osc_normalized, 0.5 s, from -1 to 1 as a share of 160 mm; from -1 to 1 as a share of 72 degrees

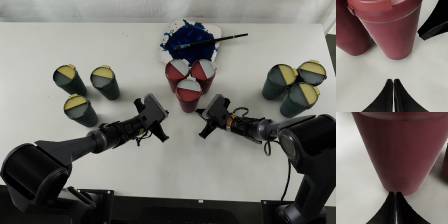R 334 -42 34, 47 72 -50, 83 -55 0, 0. L 305 79 84, 56 -52 -65, -77 -62 -16, 0. Camera -2 -13 843, 38 10 -92, 6 -99 -8

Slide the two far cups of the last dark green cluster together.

[-0.429, 0.505, 0.053, -0.037, 0.003, 0.155, 1.00, -0.203, 0.777, 0.139, 0.368, -0.180, -0.046, 1.00]
